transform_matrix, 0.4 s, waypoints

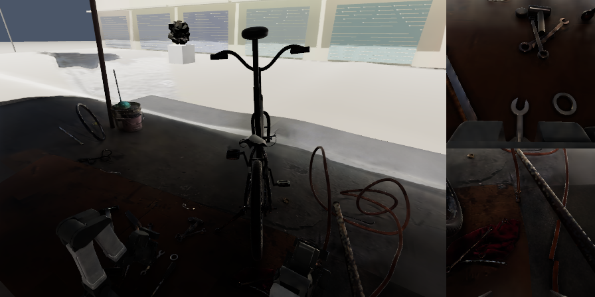R 329 -314 294, 72 -3 -70, -3 -100 1, 73. L 277 332 37, 75 11 -65, 15 -99 -1, 7. Camera -185 -366 1010, 75 49 -45, 55 -84 0
right matrix: 0.697 -0.035 0.717 0.329 -0.016 -0.999 -0.033 -0.314 0.717 0.012 -0.697 0.294; gripper: 0.073
left matrix: 0.646 0.145 0.749 0.277 0.091 -0.989 0.114 0.332 0.758 -0.005 -0.652 0.037; gripper: 0.007

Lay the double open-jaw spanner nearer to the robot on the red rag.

right matrix: 0.698 -0.035 0.715 0.329 -0.017 -0.999 -0.033 -0.314 0.716 0.011 -0.698 0.294
left matrix: 0.651 0.135 0.747 0.283 0.089 -0.991 0.102 0.332 0.754 0.000 -0.657 0.085; gripper: 0.000
